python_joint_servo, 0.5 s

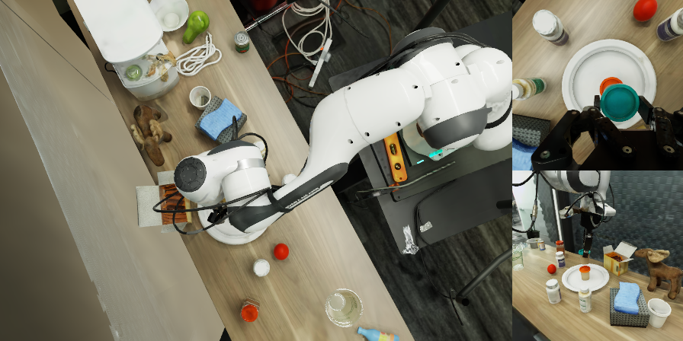R joints 0 25 1 -97 7 113 37, 625 35 137, -15 14 -98, 65 76 0, 51. Camera 592 142 1321, -4 -14 -99, -95 32 0
arm.servo_j([-0.004, 0.437, 0.014, -1.688, 0.123, 1.971, 0.654])
arm.gripper.move(0.051)

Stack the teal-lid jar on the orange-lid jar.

arm.servo_j([-0.002, 0.461, 0.017, -1.717, 0.123, 2.023, 0.657])
arm.gripper.move(0.011)
